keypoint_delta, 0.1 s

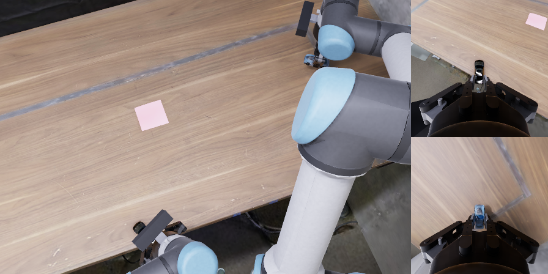R 308 1064 720, 0 100 0, 29 0 96, 23. L -121 1100 227, -38 86 33, 66 0 75, 23. Camera 1135, 0 91 41, 100 0 0

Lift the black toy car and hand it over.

R443491484508501521490501478 L499499500487500483517501517
